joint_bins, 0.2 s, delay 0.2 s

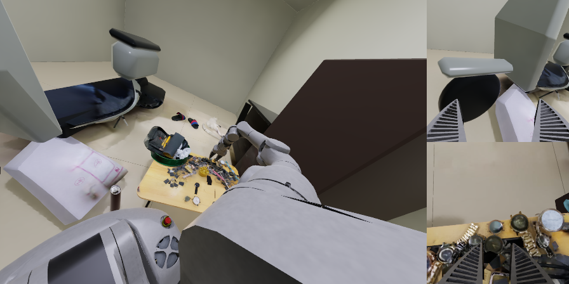R joints -68 -86 7 -58 126 -57 -34, 331 -749 55, 17 -22 -96, -78 -62 1, 42. L joints 122 -17 -12 -166 -19 28 -14, 347 259 234, 94 -3 -34, 9 -94 32, 119. Base. Head -52 45. Camera 38 -29 653, 39 -77 -51, -66 -62 43

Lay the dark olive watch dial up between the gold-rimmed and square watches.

172 139 105 147 116 116 124 89 128 128 128 128 128 128 128 253 128 128 128 128 128
